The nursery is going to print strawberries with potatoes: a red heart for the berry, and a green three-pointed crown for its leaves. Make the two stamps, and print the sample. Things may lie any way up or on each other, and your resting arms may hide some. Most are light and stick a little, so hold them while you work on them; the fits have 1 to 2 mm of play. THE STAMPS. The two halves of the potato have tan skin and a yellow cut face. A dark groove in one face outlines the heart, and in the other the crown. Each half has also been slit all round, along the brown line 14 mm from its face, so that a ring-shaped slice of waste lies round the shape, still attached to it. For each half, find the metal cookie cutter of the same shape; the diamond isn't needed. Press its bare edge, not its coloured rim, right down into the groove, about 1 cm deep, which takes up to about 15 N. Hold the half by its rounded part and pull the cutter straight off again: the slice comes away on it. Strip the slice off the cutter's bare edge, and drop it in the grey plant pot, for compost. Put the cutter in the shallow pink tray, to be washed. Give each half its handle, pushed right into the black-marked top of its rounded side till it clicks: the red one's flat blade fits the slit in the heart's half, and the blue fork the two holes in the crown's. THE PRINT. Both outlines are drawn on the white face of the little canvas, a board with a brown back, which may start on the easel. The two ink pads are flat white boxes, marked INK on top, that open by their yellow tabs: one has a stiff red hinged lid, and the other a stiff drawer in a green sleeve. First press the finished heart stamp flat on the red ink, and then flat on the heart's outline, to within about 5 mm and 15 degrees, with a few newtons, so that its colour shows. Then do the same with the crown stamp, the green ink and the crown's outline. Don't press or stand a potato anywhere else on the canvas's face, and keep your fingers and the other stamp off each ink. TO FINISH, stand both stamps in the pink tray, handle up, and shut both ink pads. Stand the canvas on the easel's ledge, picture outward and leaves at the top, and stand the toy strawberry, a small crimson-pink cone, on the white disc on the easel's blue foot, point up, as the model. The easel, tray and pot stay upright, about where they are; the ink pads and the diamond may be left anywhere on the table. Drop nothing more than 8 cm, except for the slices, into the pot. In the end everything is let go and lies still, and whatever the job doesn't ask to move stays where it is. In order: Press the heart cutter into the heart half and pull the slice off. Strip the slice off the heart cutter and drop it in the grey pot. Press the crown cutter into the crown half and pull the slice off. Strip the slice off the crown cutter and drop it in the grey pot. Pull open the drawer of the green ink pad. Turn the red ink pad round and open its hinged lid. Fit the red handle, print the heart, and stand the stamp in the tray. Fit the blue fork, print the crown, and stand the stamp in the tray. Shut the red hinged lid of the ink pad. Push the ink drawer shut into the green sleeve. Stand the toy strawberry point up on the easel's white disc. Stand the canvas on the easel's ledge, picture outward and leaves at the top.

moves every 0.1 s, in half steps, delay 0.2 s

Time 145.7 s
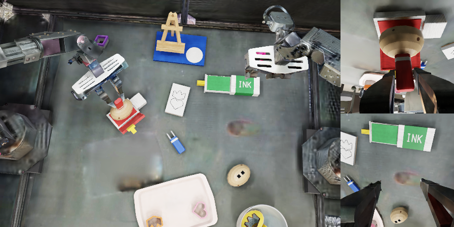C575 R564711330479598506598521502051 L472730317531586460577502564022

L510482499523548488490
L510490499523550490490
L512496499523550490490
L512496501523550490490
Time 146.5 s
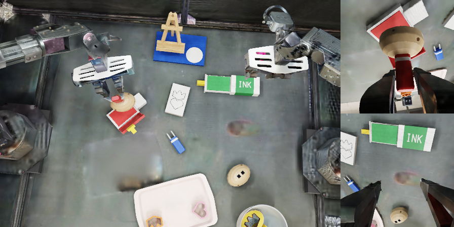C575 R564711330479598506598521502051 L472724319520592467598484515022

L514494503520548493490
L514494505520546493490
L516494505518546493490
L518492505518544493490
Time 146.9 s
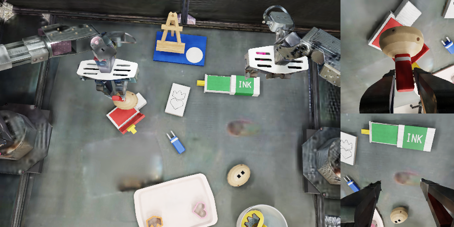C575 R564711330479598506598521502051 L473725319515595472597480484022

L518492505518544493490
L518492505518544493490
L518490505518544493490
L518490505516544495490
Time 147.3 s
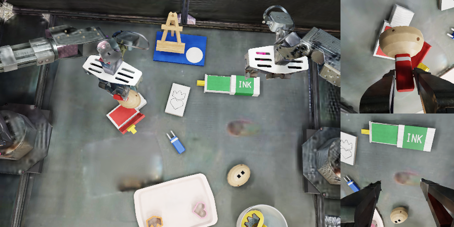C575 R564711330479598506598521502051 L474725320511597477590480461022

L520488505516544495490
L521488507516546495490
L522488504516546495490
L523488506516544495490
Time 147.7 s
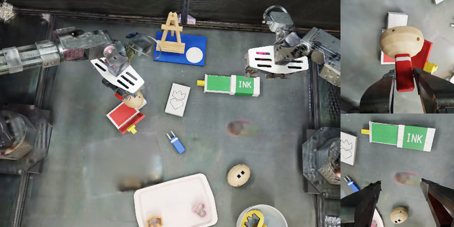C575 R564711330479598506598521502051 L476726322507598483573483434022

L522488504516544495490
L524486504516544495490
L527486506518546495490
L526484504516546495490
